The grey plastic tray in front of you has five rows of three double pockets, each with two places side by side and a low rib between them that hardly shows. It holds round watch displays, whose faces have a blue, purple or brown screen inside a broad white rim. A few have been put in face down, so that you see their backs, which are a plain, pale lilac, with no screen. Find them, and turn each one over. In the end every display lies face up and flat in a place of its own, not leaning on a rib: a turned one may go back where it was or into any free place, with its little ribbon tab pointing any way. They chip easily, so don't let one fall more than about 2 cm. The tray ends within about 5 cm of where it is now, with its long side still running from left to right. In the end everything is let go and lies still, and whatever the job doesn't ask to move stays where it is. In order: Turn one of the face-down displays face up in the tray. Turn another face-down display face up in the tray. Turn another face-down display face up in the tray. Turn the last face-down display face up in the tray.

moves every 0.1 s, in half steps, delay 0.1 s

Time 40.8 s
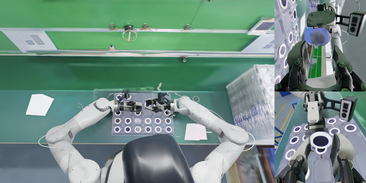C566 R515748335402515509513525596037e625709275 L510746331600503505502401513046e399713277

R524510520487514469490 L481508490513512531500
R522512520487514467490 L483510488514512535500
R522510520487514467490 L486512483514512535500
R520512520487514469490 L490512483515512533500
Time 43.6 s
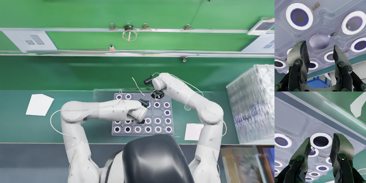C566 R537772358498600505586499550036e589687301 L502772312508600505584496445046e426683301

L496500504
L496498504
L498498504
hold
hold
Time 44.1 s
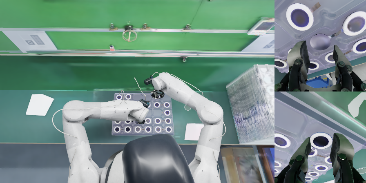C566 R537772358498600505586499551036e589686301 L502772313507600505584497446046e427683302

hold
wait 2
R500508502 L500508500
R498514502 L500518500
R500516498 L502520498
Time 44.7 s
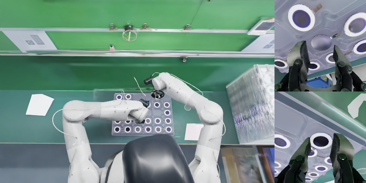C566 R536773359498600505586499551036e589687301 L502773313507600505584497446046e427683302

R500512498 L502518498
R502508500500500500514 L502510500500500500482
R502504500500500500506 L500506500500500500482
L500504498500500500488
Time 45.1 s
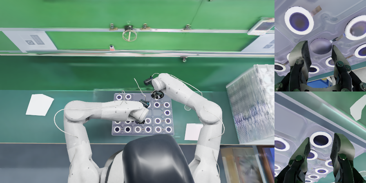C566 R536774358498600505586500551044e588688301 L502775313507600505584497446036e428684302

L498504498500500500494
L498504500500500500494
L498504500500500500494
L498504498500500500504
R500490498 L498490498
R500478498 L498478498
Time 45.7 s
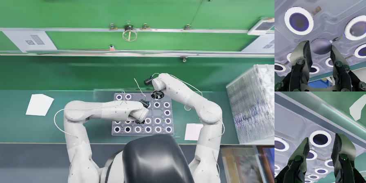C566 R537774358498600505586500551042e588687301 L502775313507600505584497445036e428684302

R498482500e496480498 L500480500
R496490502e494484501 L504488502e502484500
L502494500
L502496502
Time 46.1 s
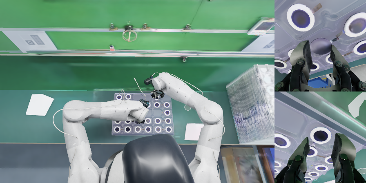C566 R537772358498600505586499551042e588685301 L502773313506600505584497446036e428682302

L502496500
L502496498
hold
R498490498503496508500 L502494500497498492500
R498482496508494515500 L502488500494494484500
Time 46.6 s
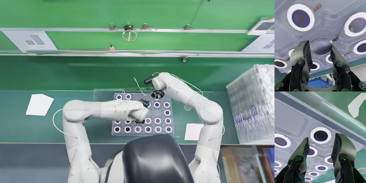C566 R536771358494600506585501552042e592684299 L502771313510599504584494446036e424683300

R497472488510490523500 L502484500489490473500
R492466479513484531500 L504480500487488467500
R489466473515484533500 L500478502486486465500
R489468469515484533500 L502478502486486465500
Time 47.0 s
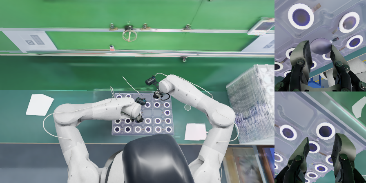C566 R535765356476596514580512559042e603684294 L503768313529596498584473453036e415686296

R486472465513484533500 L500478502486486465500
R486474465513484533500 L500478502486486465500
R486478463515484533500 L500478504487486467500
R486480461515484533500 L501480506487486467500
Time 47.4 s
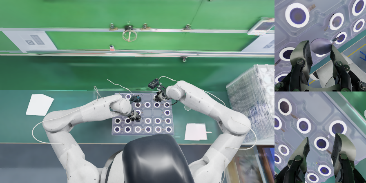C566 R532760350452586519568522570042e617687285 L504763313552585492579449465036e404691289

R486482459513484533500 L501480508486486465500
R486482461513486533500e545540451 L499480510487484467500
R486484461513486533500e541540452 L499480510487484467500
R484484459513484533500 L501480510487486467500
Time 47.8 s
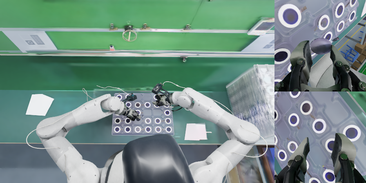C566 R529756342431569521554529580042e626693276 L505757314572569491566428477036e397696282

R486484461513484531500 L499484512487486467500
R486486461513486531500 L499482512487486467500
R484488461513486533500 L499484512487484467500
R484488461513484533500 L503484512487484467500
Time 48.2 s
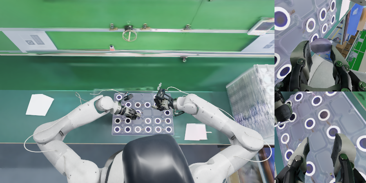C566 R525752335415549519537530588042e631698269 L506752316587549493548413490035e393700276

R484490461513486531500 L505486512487486467500
R484490463513486531500 L505486512487486467500e498538478
R480490464513484531500 L507488511487486467500e500542480
R483492470511486529500 L511488509487486469500
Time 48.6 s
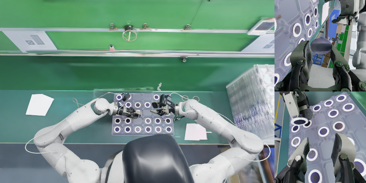C566 R521748327403523512518526595042e632703266 L508747319597523498523403503035e392706273

R488498481506492519500e498526498 L509496507490492481500
R488500485506494516500e496526500 L509498505492494485500
R487496487508494517500 L511496505492492483500
R486498485508492515500 L510500503492492483500
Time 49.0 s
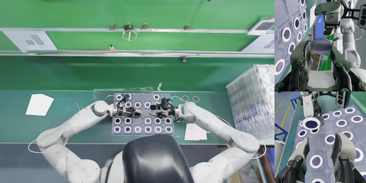C566 R518747323401510507509523597042e631707267 L510746320599510502510401509035e393711271

R489500489505494512500 L508502501495494486500
R491498495503496508500 L504502504495496492500
R491500495503496506500 L504500504495496492500
R490498497505496508500 L504500504497496490500
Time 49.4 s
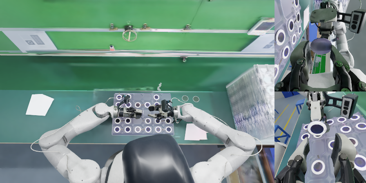C566 R517746322400505504505521598042e629710268 L511745320600504505504401512035e394713271

R489500495505496510500 L506502501495496490500
R490500497505496510500 L506502501495496490500
R492502499503498506500 L504502502497498494500
R496500500
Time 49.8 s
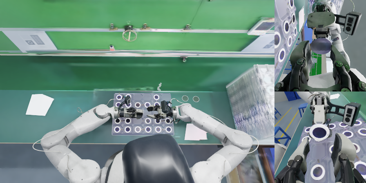C566 R515746321400499502502518598042e628712269 L512745320600498506498401514035e395715270

hold
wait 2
R492500499
R486500497
R483500494
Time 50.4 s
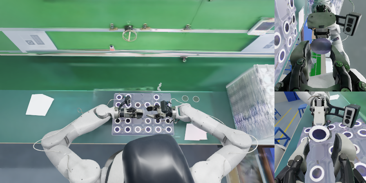C566 R514746321400499502502518598042e628712270 L512746320600498507497401514035e395716270

R485498495
R487500495
R488500497
R488500497
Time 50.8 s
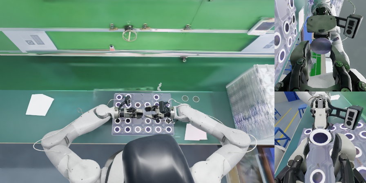C566 R511746321400499502502518598042e627712271 L512746320600498507497401514035e395716270

R488498497
R492500499500498500485
R496500498500498500485
R498500500500500500491
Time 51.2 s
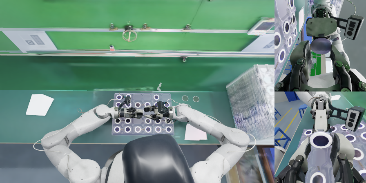C566 R510746321400499502501518598037e626713272 L512746320600498507497401514035e395716270

R500500500500500500492
R500500500500500500492
R500500498500500500492
R500500498
R500500500
R500500500
R500500500
R500500500 L500498500500500500514
L500498500500500500512
